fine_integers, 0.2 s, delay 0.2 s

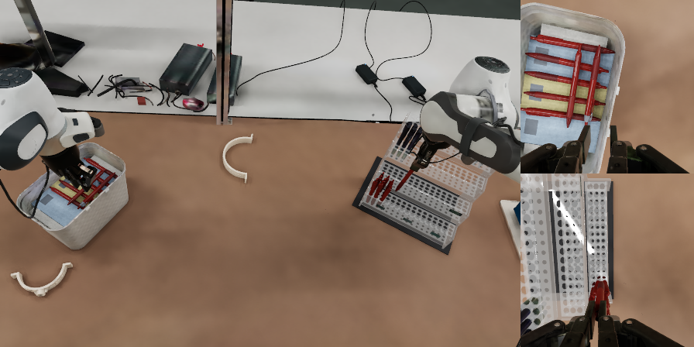R 611 -527 256, -2 4 -100, -85 52 4, 8. L 543 343 230, 0 -9 -100, -37 -92 8, 25. Camera -10 -6 1097, 57 -9 -82, -3 -100 9
61063,-52652,25558,-15358,27396,694,844,54327,34327,23013,30000,-5796,319,2473

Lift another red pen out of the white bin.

62853,-52748,22315,-15398,27471,-3,1,54715,38190,22805,30292,-8169,73,2450
